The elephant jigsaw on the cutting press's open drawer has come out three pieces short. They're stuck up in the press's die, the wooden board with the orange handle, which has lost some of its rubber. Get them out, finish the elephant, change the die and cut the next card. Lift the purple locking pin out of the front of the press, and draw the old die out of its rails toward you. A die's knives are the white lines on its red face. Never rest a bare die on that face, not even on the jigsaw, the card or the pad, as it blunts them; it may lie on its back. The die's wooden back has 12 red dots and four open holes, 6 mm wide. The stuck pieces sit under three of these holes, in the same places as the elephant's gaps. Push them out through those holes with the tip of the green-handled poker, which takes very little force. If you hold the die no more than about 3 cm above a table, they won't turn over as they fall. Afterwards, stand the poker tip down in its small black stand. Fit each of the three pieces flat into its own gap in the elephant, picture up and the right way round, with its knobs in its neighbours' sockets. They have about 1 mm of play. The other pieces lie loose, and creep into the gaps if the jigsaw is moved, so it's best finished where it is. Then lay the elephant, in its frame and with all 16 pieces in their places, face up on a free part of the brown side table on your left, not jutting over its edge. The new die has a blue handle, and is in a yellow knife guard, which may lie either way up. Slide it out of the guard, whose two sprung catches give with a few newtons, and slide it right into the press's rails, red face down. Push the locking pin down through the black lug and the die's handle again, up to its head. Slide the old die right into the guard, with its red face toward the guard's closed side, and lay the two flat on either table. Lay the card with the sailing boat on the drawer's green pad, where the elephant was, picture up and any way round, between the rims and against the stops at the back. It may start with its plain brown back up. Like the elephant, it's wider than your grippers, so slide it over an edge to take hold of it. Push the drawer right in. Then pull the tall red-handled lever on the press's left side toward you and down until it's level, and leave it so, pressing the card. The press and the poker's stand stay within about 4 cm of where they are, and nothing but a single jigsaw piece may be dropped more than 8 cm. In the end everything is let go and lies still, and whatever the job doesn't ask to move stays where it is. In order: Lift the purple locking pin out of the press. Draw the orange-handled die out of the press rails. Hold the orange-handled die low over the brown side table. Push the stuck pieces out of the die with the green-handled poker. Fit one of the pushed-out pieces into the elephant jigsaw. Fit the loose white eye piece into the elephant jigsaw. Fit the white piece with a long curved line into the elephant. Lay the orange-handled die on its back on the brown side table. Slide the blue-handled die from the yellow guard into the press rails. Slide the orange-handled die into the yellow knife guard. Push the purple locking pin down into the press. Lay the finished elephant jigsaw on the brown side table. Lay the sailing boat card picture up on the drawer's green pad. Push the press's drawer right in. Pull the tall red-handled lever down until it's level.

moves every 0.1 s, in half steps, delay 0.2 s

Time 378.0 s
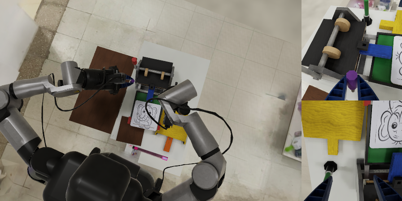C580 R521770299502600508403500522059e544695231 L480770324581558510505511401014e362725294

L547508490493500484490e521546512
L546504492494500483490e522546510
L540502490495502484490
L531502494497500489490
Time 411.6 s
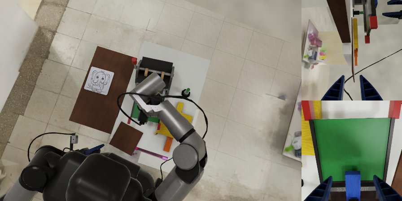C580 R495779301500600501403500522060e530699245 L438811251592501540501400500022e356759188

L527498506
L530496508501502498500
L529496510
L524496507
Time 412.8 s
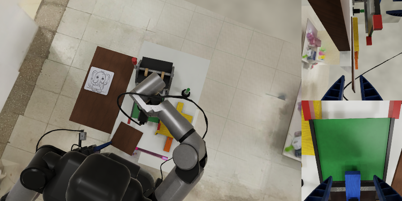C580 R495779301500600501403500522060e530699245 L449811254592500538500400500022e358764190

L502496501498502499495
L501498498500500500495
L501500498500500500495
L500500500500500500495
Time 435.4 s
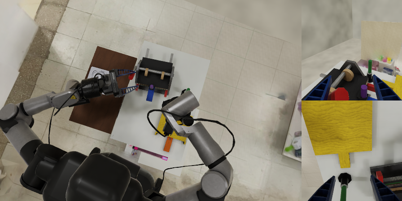C580 R526776291504600509408500539051e550696224 L482760321598504518518499402059e353757281

L492544470499506513500
L492546473498506512500
L494542478498506512500
L494538485497504510500
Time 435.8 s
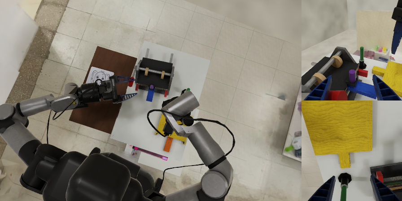C580 R526776291504600509408500539051e550696224 L481768315598513514514500401059e351754280

L496530491501504507500e499506497
L497526494501502507500
L498520496499502506500
L498518499500502504500e502510497
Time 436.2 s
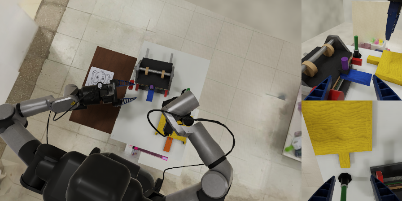C580 R526776291504600509408500539051e550696224 L480774312598518511512500401059e351754280

L499512502e502512497
L497510501499500502500
L497506501
L497504501
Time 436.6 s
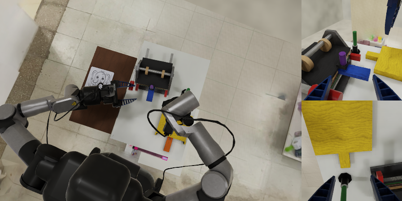C580 R526776291504600509408500539051e550696224 L480776312597520510511500401059e351754280

L499496502
L499490502
L487476499
L476464498
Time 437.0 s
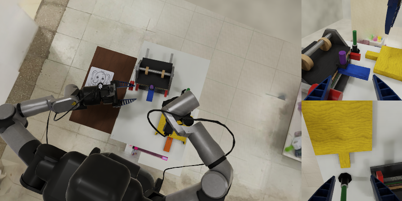C580 R526776291504600509408500539051e550696224 L480776312597521510511499401059e350753279

L464468498
L462478499
L463486500
L470488499
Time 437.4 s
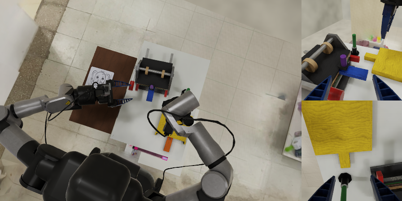C580 R526776291504600509408500539051e550696224 L474770311597521510510500401059e346750277

L477490501
L487494502
L488494500
L487494499
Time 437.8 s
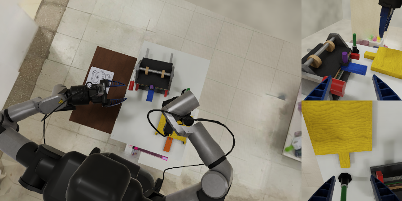C580 R526776291504600509408500539051e550696224 L469768311597521510511499401059e343749272

L487494499
L487494499
L485494498
L488496500
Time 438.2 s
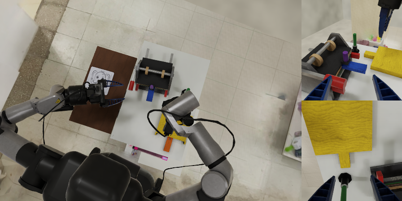C580 R526776291504600509408500539051e550696224 L467767310597521510511500401059e341749270

L496498500
hold
hold
hold
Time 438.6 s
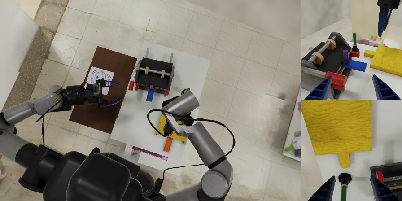C580 R526776291504600509408500539051e550696224 L465767310597521510511500401059e341749269

hold
hold
hold
hold
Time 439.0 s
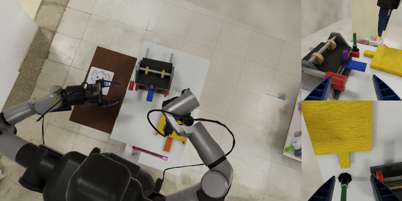C580 R526776291504600509408500539051e550696224 L465766310597521510511500401059e341749269

hold
hold
hold
hold
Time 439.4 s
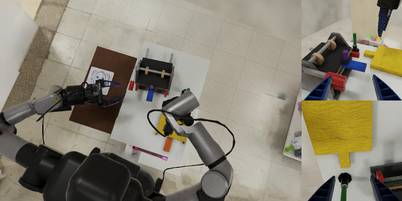C580 R526776291504600509408500539051e550696224 L465766310597521510511500401059e341749269

hold
hold
hold
hold
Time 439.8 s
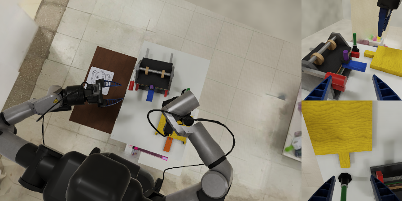C580 R526776291504600509408500539051e550696224 L465766310597521510511500401059e341749269

done
